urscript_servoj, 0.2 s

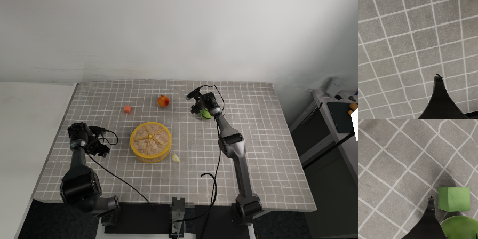R joints 19 140 -131 -5 57 -21, 572 -124 81, 46 7 -89, 59 -77 24, 56. L joints 22 81 -60 -4 72 35, 237 377 133, 2 -4 -100, -22 -98 4, 45. Camera -163 18 1023, 56 -2 -83, 0 -100 3
servoj([0.3315, 2.4393, -2.2833, -0.0812, 1.0010, -0.3602]) # right
rq_move(113) # right
servoj([0.3872, 1.4198, -1.0513, -0.0731, 1.2640, 0.6186]) # left
rq_move(140) # left

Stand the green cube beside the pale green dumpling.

servoj([0.3363, 2.4438, -2.2872, -0.0891, 1.0024, -0.3612]) # right
rq_move(112) # right
